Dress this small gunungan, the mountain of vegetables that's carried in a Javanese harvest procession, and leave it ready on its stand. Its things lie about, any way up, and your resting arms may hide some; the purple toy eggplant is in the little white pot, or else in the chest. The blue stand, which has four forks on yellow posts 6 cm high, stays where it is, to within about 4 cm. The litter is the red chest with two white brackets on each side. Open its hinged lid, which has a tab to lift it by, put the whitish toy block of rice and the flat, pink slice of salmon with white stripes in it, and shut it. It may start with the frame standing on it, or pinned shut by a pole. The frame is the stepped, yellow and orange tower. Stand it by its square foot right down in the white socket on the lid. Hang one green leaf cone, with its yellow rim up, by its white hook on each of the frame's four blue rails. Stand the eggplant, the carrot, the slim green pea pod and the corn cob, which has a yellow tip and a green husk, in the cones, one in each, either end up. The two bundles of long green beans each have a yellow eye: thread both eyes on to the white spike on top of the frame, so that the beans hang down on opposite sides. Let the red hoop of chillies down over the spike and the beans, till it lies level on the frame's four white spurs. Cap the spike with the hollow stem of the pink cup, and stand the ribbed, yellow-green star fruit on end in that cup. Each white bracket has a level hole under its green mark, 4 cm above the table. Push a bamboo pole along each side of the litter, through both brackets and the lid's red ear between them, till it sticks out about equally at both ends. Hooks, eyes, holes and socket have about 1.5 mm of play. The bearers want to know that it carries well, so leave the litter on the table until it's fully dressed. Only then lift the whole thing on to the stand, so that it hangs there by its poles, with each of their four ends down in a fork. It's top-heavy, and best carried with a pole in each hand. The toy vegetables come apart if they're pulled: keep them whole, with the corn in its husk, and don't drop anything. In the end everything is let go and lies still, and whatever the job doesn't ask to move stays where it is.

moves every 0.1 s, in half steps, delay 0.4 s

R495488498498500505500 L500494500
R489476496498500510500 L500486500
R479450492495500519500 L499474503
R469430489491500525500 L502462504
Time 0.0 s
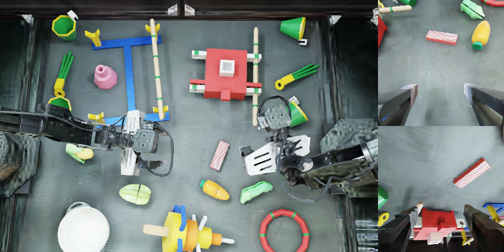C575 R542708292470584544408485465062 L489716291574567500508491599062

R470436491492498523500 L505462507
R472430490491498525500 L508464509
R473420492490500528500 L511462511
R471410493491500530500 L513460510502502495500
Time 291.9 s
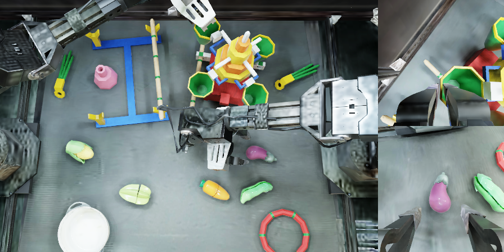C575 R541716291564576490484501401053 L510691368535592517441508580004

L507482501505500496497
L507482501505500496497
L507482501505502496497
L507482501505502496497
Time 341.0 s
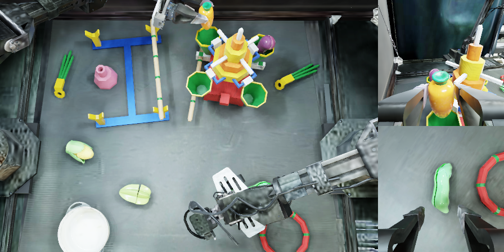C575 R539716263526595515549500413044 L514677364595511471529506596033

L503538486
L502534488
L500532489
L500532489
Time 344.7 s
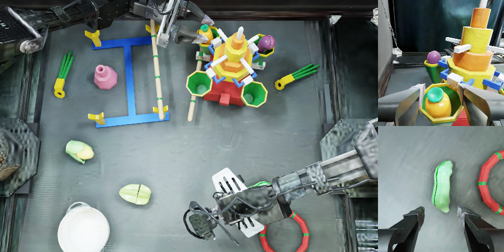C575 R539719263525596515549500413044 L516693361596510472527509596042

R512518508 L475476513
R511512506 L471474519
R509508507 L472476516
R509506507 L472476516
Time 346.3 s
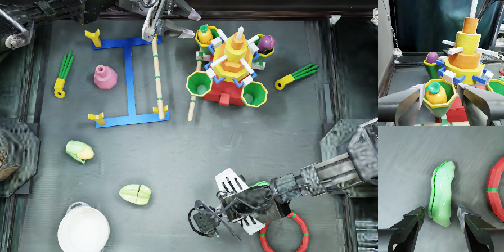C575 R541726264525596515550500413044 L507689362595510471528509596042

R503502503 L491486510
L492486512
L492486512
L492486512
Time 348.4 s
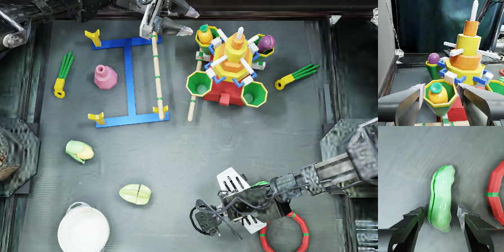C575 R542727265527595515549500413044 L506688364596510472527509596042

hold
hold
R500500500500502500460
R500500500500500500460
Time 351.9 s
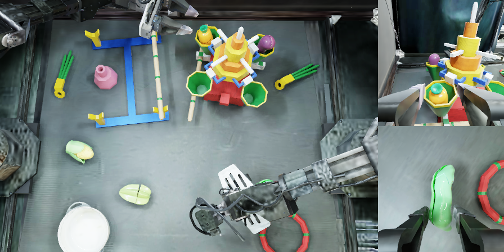C575 R542717265527595516549501413032 L506687364596510472527509596042

R494478553515518515490 L493492473510506524511
R498478557517520514490 L489496470512506528500
R501474567519524518490 L487500460514506533500
R503480553514518513490 L491498469513504525500
R505480557515520515490 L489500464514504527500
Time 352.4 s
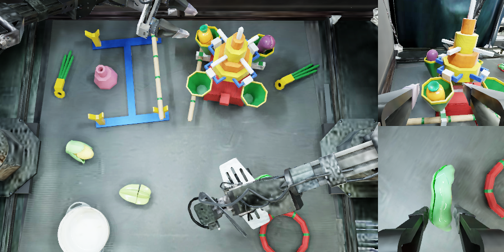C575 R540713270520596519542509410032 L504686362594520471528508596060

R505476563519524518490 L481504460515502535500
R506468574523528523490 L476502449517502540500
R508466575524530525490 L474500439518502542500
R509468568523528523490 L473504427518504542500
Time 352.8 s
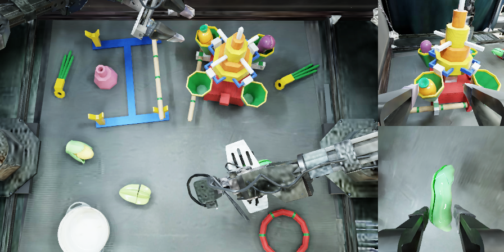C575 R540708279513596525530520407032 L501686357588538471528506596060

R511472561520526522490 L471508421517506540500
R508480544515518515490 L480508439513506529500
R509484537514516513490 L478510440511506526500
R511484536515518515490 L474514435511504526500
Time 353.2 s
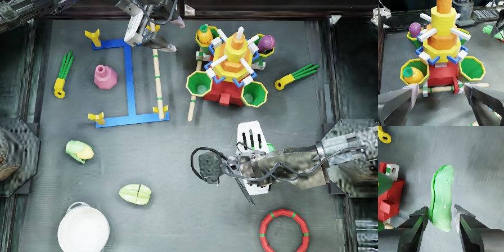C575 R540701291503593536509535407032 L495684348575561476527505596060

R511482536515520515490 L473516427510506528500
R511482535515520515490 L471516423512508528500
R512482532515520515490 L466520425512508528500
R512484532515520515490 L461524423510508528500
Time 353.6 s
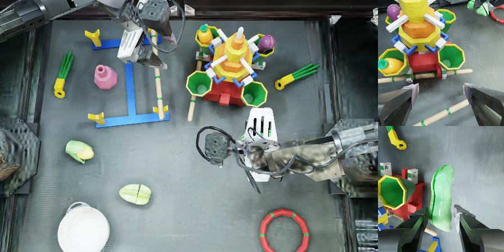C575 R540696298496590543493543410032 L490685337563575479528504596060

R509492522510512509490 L475520447507506521500
R509492520510512509490 L472524451507506521500
R509488520512516512490 L464530446508506525500
R509482522513518516490 L458536433510508528500
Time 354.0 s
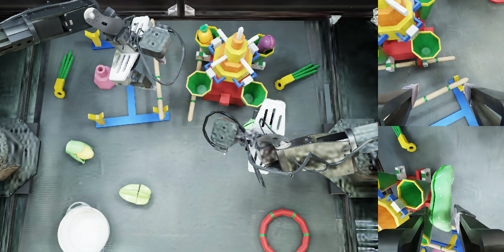C575 R541692302492587549479547414032 L484686326551584482530503595060

R507490517511512511490 L472528449507508521500
R506490515511512511490 L470532454507506521500
R508490514514514512490 L459540455508504525500
R508484514515516515490 L452546444508506529500
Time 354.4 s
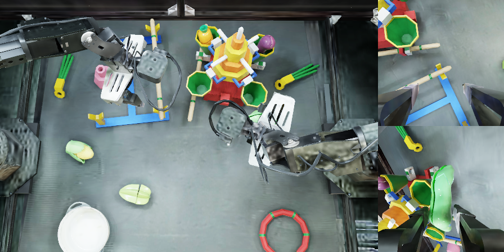C575 R542688306489583555465549420032 L477689315536592485532503595060

R506492508510510509490 L469536459507508521500
R506490508511510511490 L467538464508506523500
R509488511514514513490 L457544462509504527500
R509484511516516517490 L450550454509506531500
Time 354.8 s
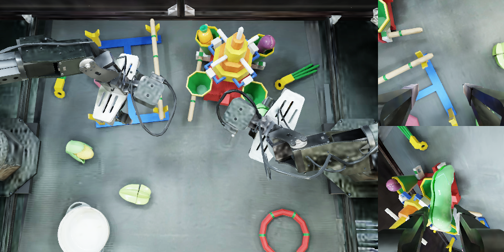C575 R543684308487578561453549427032 L470693306524596488534504594060

R509484511516516517490 L445552454512506532500
R511482511517518519490 L439554459512506534500
R511482511516516517490 L443552464512506532500
R511484511518516516490 L440552467513506531500
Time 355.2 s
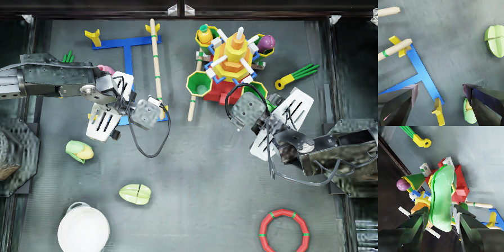C575 R544681309485574565444548432032 L464698301512599491534505594060

R509482511519516520490 L435556471517506534500
R508486509518514516490 L441550475514506533500
R509486511519514518490 L437548479517506534500
R512486512520518522490 L429548482521506534500
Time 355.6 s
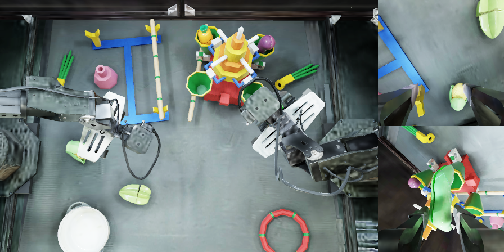C575 R546676311483566573429544444032 L452705293493600498535504594060

R509490511518514516490 L442540486519508529500
R508490514520516517490 L466528493511506519500
R509488516523520523490 L487518499505504511500
R509492516524524525490 L494516502503502507500
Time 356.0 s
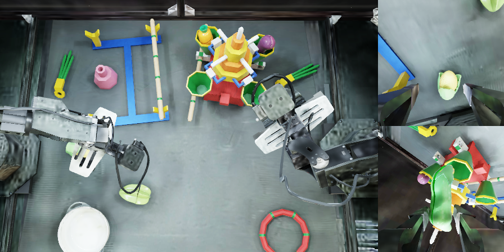C575 R548673313483557580418537456032 L441711289476597507535502594060

R506496515525522524490 L494514502503502507500
R502504514525524524490 L496514502503502507500
R497508514525524524490 L496514502502502506500
R493516514525524524490 L496516502502502506500
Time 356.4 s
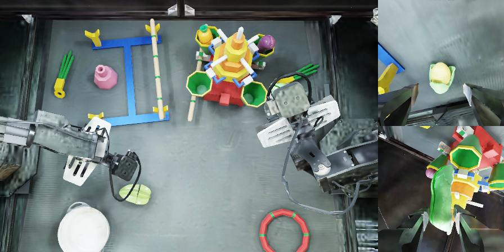C575 R549670315486547587408526471032 L437713288471595511537501593060

R490522513526524526490 L496514502502502506500
R488528514525524524490 L496514502504502505500
R491530515522522521490 L496514502502502506500
R490524513517516514490 L496514502502502506500
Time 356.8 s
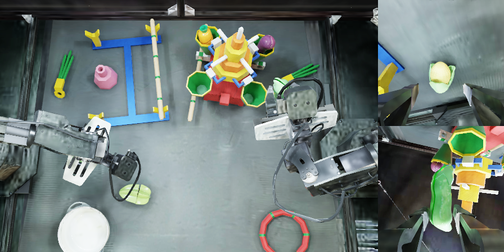C575 R549670317492537593402513486032 L437713288470595511537501593060

R491520510515512511490 L496514502502502506500
R491516508514510507490 L498514501502504506500
R492514506512508508490 L498514501502504506500
R493512505511506506490 L498514501502502506500
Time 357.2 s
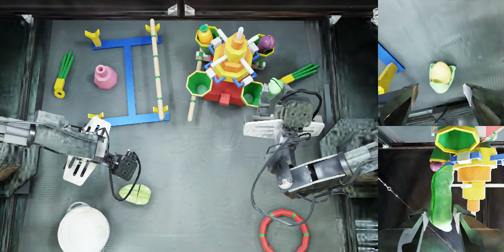C575 R548675319501525597400496503032 L437713288470595511537500593060

R493512505509506507490 L498514501502502506500
R493512505509506507490 L498514501502502506500
R492512508511506506490 L498514501502502506500
R494508507510504502490 L498514501502502506500
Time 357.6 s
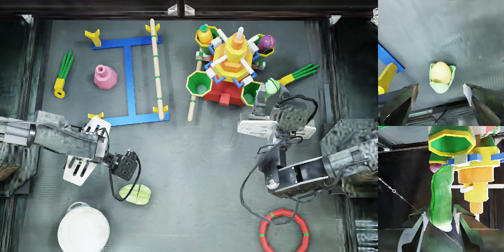C575 R547677320505521598401489508032 L437713288470595511537500593060

R497506503506502499490 L498514501502502506500
R496502502 L498514501502502506500
R496502502 L498510501
L500504500
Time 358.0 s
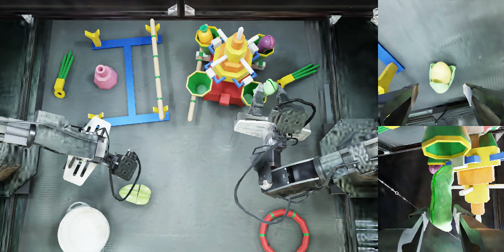C575 R546679320508519598402485510032 L437713288470595511537500593060

hold
hold
hold
hold
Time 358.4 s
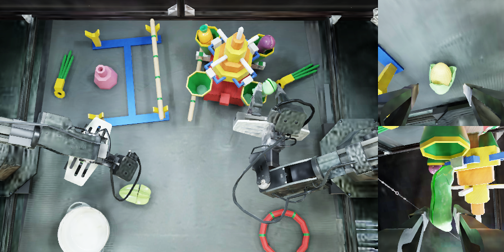C575 R546679320508518598402484511032 L437714288468594512537501593060

hold
hold
hold
R501506502499502498490
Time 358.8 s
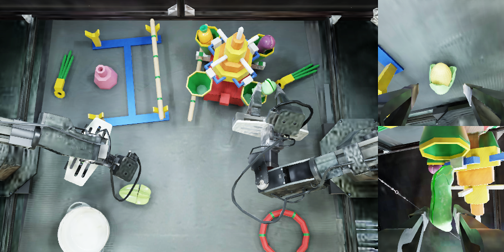C575 R545679321508517598402485511032 L437714288468594512537500593060

R499510503498502496490
R495524504498504494490
R493536505498504494490
R492544506
R493544505
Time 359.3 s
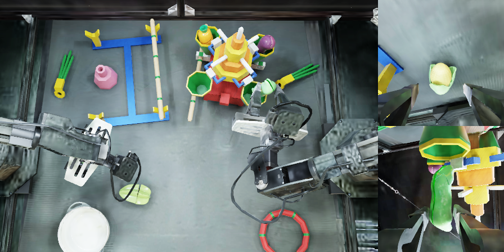C575 R545680321509516598402486511032 L437715288468594512538501593060

R497538503498500496490
R499528503
R501522502
R503520501
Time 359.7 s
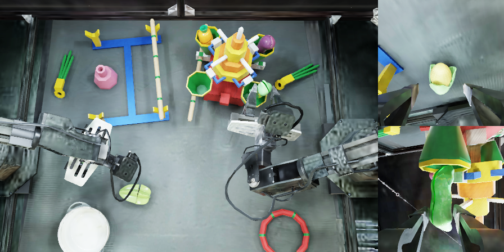C575 R544685322511516598402488513032 L437715288468594512538501593060

R503520503
R503518503
R505518502
R505514502
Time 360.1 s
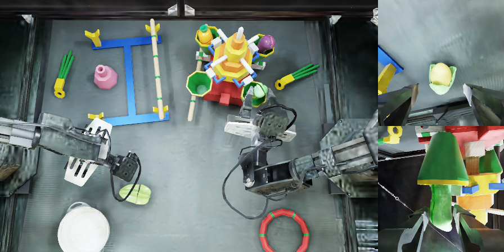C575 R543690322511516598401489513032 L437715288468594512538501593060

R505512502
R505514502
R507512501
R507508501
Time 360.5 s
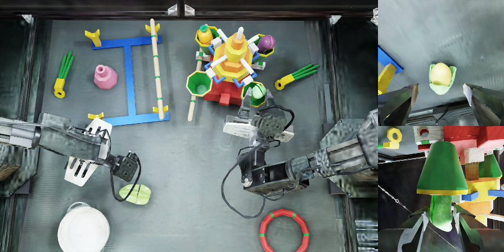C575 R543692323511516598401489513032 L437715288468594512538501593060

R506504499
R507502501
R507502501
R507502501
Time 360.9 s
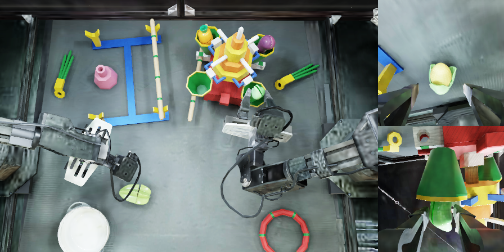C575 R543694323511517598402488513032 L437715288468594512538501593060

R507502501
R507502501
R504502500
R504502500
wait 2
R502500499498502501514 L498506501
R502500499498502501510 L498512501
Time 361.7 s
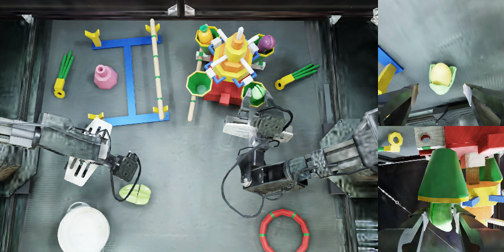C575 R543694323511516598401489513032 L437715288468594512538501593060

R500500500500500500508 L490528502
L485542506
R500498496 L482548508
R499494494 L482546508
R497488482 L483536507
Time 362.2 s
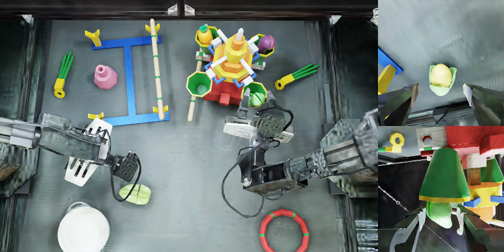C575 R543694323512517598401489513042 L436716288469594512538500593060

R496484469 L488526507
R492484471 L492514506
R490484472 L493508505
R491484473 L493504505
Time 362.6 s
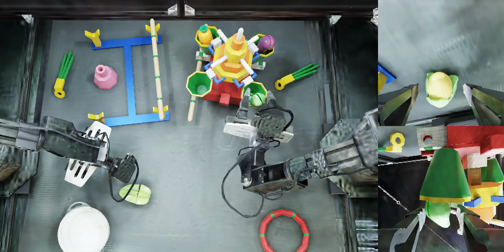C575 R544694323513516598402490514042 L434723289469594513539500592060

R490484472 L493504505
R492486475 L493504505
R493488479 L493504505
R493490483 L495504504
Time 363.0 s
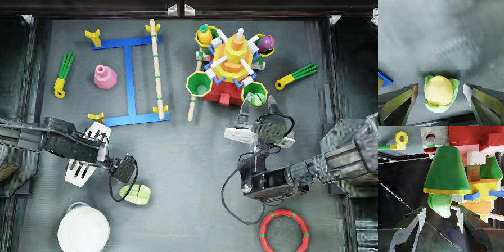C575 R544692319513516598402490514042 L434725289469594513539500592060

R491490484 L495504504
R491490484 L495504504
R492490482 L495504504
R492490482 L495504504
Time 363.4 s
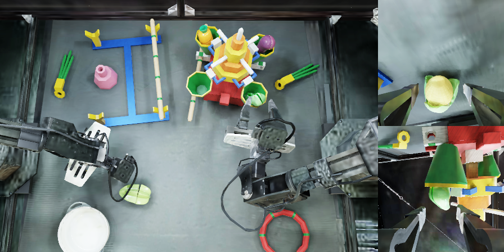C575 R543691316512516598402490514042 L434725289469594513539500592060

R494492485 L497502503
R493492490
R492494491
R492494492
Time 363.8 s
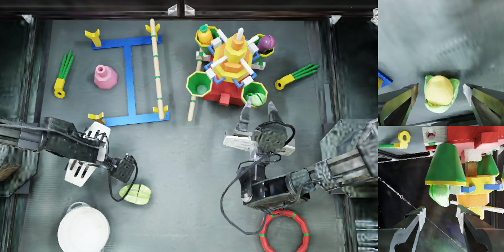C575 R543690315513516598402490514042 L433725289469594513538500592060

R494494492
R494494492
R494494492
R494494492
R494494492
R492494492
R493494494
R497496499
hold
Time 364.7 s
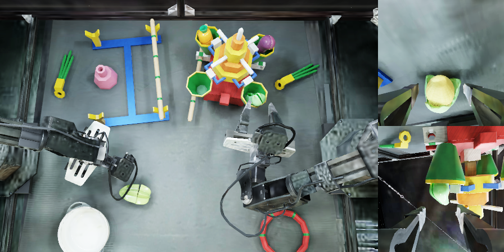C575 R543690314512516598402490514042 L433725289468594513538500593060

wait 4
L500500500500500500460
L500500500500500500460
L500500500500502500460
L500500500500500500460
